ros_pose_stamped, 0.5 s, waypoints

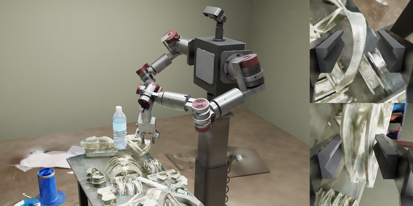R 433 15 123, 51 72 -48, 32 37 88, 35. L 410 130 157, -22 -52 -83, -91 41 -1, 42. Camera 938 1679 966, -32 -88 -34, -94 34 0
right_pose: {position: {x: 0.4328, y: 0.0152, z: 0.1225}, orientation: {x: 0.280, y: 0.814, z: 0.489, w: 0.143}}
right_gripper: {position: 0.0353}
left_pose: {position: {x: 0.4099, y: 0.1301, z: 0.1569}, orientation: {x: 0.517, y: -0.804, z: 0.165, w: 0.243}}
left_gripper: {position: 0.0423}

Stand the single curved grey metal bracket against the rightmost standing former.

right_pose: {position: {x: 0.4403, y: 0.0234, z: 0.1300}, orientation: {x: 0.490, y: 0.722, z: 0.487, w: 0.045}}
right_gripper: {position: 0.0000}
left_pose: {position: {x: 0.4430, y: 0.1597, z: 0.1998}, orientation: {x: 0.699, y: -0.662, z: 0.202, w: 0.181}}
left_gripper: {position: 0.0439}
